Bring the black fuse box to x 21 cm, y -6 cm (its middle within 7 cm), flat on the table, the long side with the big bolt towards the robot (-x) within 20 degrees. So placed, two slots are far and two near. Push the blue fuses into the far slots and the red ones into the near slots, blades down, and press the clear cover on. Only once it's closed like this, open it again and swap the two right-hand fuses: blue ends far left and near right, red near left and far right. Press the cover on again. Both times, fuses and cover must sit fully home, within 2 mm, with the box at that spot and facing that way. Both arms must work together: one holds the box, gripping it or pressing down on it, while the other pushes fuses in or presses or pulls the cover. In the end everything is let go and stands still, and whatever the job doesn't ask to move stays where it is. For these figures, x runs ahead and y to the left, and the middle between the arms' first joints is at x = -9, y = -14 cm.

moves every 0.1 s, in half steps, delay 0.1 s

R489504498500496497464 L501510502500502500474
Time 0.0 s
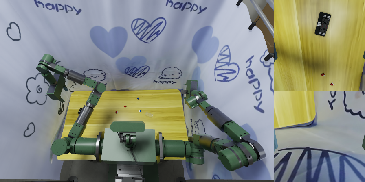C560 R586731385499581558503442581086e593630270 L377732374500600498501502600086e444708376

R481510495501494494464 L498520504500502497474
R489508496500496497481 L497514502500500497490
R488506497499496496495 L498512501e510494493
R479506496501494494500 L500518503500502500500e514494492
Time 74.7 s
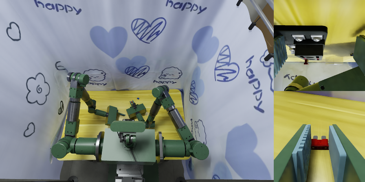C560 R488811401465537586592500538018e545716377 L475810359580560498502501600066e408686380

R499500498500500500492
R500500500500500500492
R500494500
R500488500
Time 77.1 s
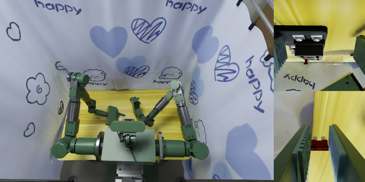C560 R488798399467553578513585449018e569717385 L475810359580560498502501600066e408686380

R495498474481500492490e470412480
R496496485491498494490
R497496482489500496490
R496498475482500493490e480432477
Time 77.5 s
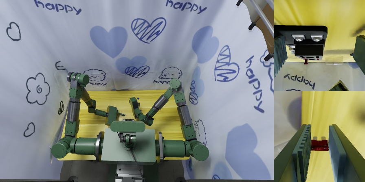C560 R487798393471565570518576438018e565704382 L475810359580560498502501600066e408686380

R497498472480500493490e477416470
R498496481488500494490
R497496480486500495490
R497498472482498493490e487440473
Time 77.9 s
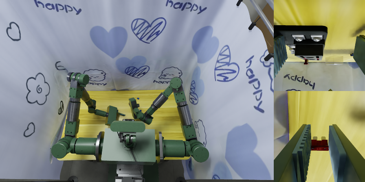C560 R487798389473573562521568429018e562694378 L475810359580560498502501600066e408686380

R495498474481500492490e480430465
R497496482485500494490
R497496480486500495490
R498500474482500493490e487456473
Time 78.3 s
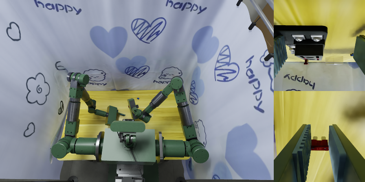C560 R486798383477582552525557421018e560684374 L475810359580560498502501600066e408686380

R497498472480500493490e482448466
R498496481486500495490
R497498480486500495490
R497500472481500492490e485468474
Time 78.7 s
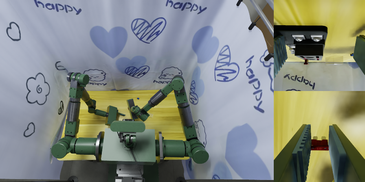C560 R485797378480589541527545415018e559677369 L475810359580560498502501600066e408686380

R497498472481502492490e481464469
R498498481488500494490
R499498478486500495490
R498498471481500495490e492486486
